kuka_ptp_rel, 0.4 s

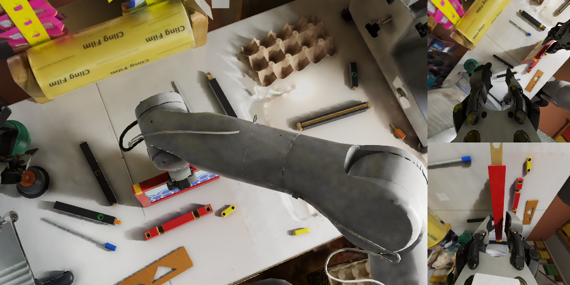R joints 52 -90 -45 -75 -140 39 -66, 435 -20 154, 0 0 -100, -100 1 0, 28. L joints 111 50 -122 -81 -42 -33 -46, 531 210 317, 42 -49 -76, -77 -64 0, 28. Camera 200 2 1063, 28 -12 -95, -39 -92 0

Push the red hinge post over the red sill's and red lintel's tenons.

R: PTP_REL {A1 0.04, A2 0.02, A3 0.05, A4 0.21, A5 0.02, A6 0.11, A7 -0.18}
R: GRIP(28.3)
